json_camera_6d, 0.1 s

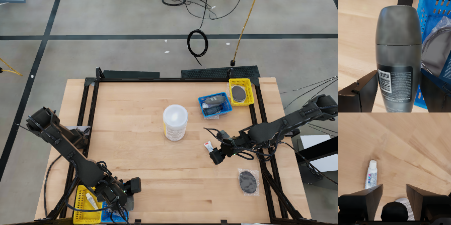R 206 189 913, -48 43 77, -74 28 -61, 42. L -172 337 844, 32 55 78, -94 31 17, 42. Camera 1011, 0 -41 -91
{"right": {"position": [0.206, 0.189, 0.913], "rotation": [0.475, 0.860, -0.185, -0.739, 0.276, -0.614], "gripper": 0.042}, "left": {"position": [-0.172, 0.337, 0.844], "rotation": [0.145, 0.780, -0.609, -0.937, 0.306, 0.168], "gripper": 0.042}}

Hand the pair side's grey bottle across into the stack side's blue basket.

{"right": {"position": [0.240, 0.183, 0.928], "rotation": [0.359, 0.865, -0.349, -0.869, 0.174, -0.462], "gripper": 0.041}, "left": {"position": [-0.214, 0.354, 0.841], "rotation": [0.021, 0.868, -0.496, -0.986, 0.101, 0.135], "gripper": 0.000}}
